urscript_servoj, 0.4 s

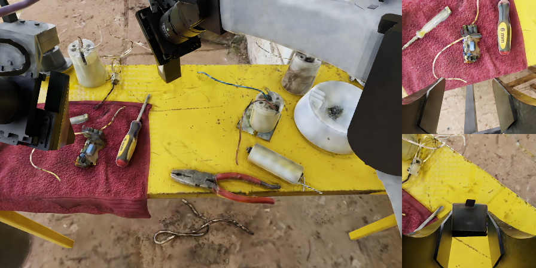R joints 38 136 122 -30 3 3, 487 61 99, 60 40 -70, 55 -83 0, 42. L joints -14 68 54 -42 2 2, 271 235 137, 54 -17 -83, -30 -95 0, 66. Camera 37 17 479, 54 -5 -84, -5 -100 3
servoj([0.6597, 2.3755, 2.1221, -0.5211, 0.0515, 0.0516]) # right
rq_move(131) # right
servoj([-0.2521, 1.1804, 0.9421, -0.7312, 0.0311, 0.0379]) # left
rq_move(61) # left

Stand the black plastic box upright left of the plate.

servoj([0.6874, 2.0801, 1.8155, -0.4566, 0.2085, 0.1983]) # right
rq_move(255) # right
rq_move(63) # left
